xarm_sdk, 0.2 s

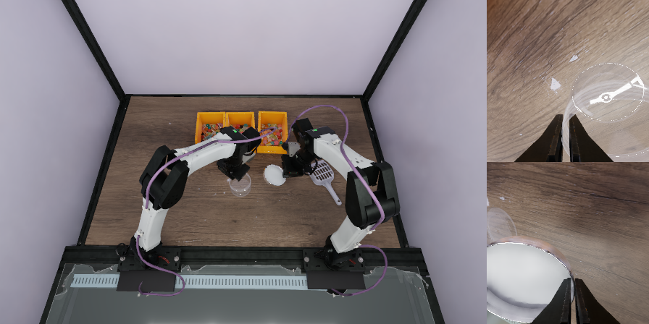R 280 -158 96, -2 34 -94, 16 -93 -34, 3. L 291 38 65, 4 7 -100, -61 -79 -8, 5. Camera -166 -5 953, 50 0 -86, 0 -100 0
right.set_servo_cartesian([279.8, -157.9, 96.0, -160.4, -1.9, 9.4])
right.set_gripper_position(31)
left.set_servo_cartesian([290.5, 38.1, 65.5, -175.4, 1.0, -37.4])
left.set_gripper_position(46)

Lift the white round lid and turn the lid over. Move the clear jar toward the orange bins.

right.set_servo_cartesian([276.6, -140.1, 120.0, -147.7, -4.3, 6.6])
right.set_gripper_position(0)
left.set_servo_cartesian([299.5, 39.4, 56.0, -175.0, 1.0, -39.3])
left.set_gripper_position(0)
